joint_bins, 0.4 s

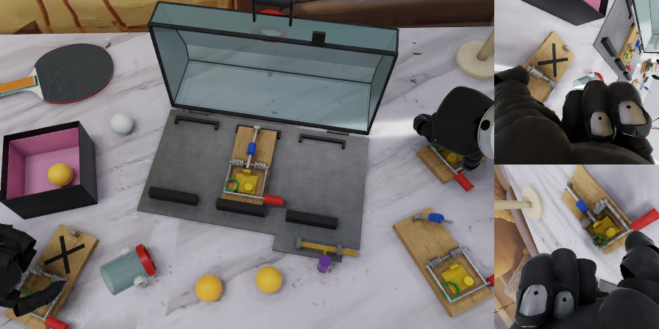R joints -50 -38 29 -80 -81 -24 13, 552 -315 84, 23 -46 -86, -88 -47 1, 74, tips -80 -87 191, -72 -184 207, -50 -116 104, -25 -109 113, -14 -107 107. L joints 38 -11 0 -86 133 4 68, 334 327 88, 41 -14 -90, -34 -94 -1, 74, tips -45 93 214, -30 181 219, -23 116 122, -2 109 119, 11 106 111. Camera 158 -5 698, 47 4 -88, 2 -100 -4

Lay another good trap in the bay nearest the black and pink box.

129 126 131 137 130 130 132 207 128 128 128 128 128 128 128 128 128 128 128 128 128 128 128 128 128 128 128 128 128 128 204 128 128 128 128 128 128 128 128 128 128 128 128 128 128 128
